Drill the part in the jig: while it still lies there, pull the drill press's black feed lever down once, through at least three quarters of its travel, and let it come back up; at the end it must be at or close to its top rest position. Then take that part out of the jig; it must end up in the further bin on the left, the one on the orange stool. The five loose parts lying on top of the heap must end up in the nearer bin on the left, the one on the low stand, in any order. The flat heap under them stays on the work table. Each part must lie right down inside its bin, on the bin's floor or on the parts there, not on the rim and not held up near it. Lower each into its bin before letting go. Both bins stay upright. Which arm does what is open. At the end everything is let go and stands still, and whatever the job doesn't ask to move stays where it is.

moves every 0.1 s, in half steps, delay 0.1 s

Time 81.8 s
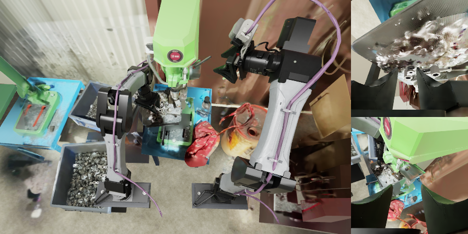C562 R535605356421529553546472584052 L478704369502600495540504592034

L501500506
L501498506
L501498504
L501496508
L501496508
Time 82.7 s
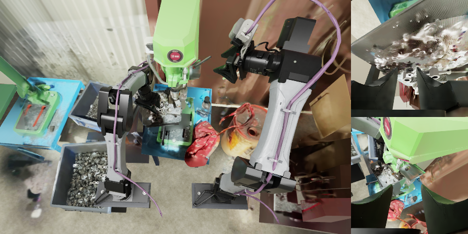C562 R535605356421529553546472584052 L478704370502600495540504592034

hold
L500498500500498500494
L500498500500498500494
L500498500500498500489
L500498502500500500489
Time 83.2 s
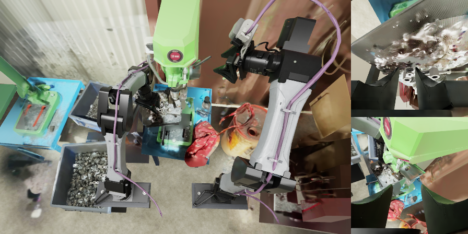C562 R535605356421529553546472584052 L478704370502600495540504592028

L500498502500500500489
L500500500500500500489
L500502498500500500491
L500502498500500500492
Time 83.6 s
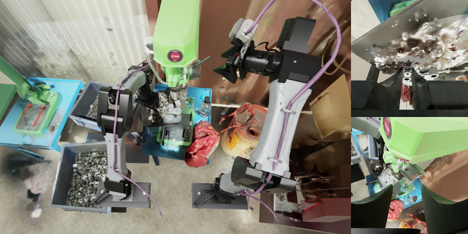C562 R535605356421529553546472584052 L478704370502600495540504592015

L500502498500500500495
L498502498500500500495
L493480503506498499504
L487458508512496498500
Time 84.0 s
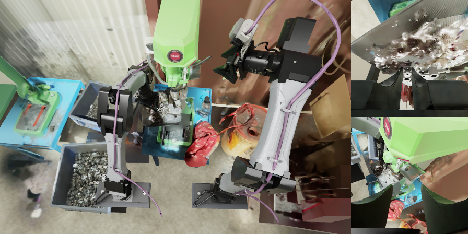C562 R535605356421529553546472584052 L478704370502600495540504592015

L474428510518496499500
L462400513527496498500
L441398504526504500500
L427412485520514503500
L422444464511524508500
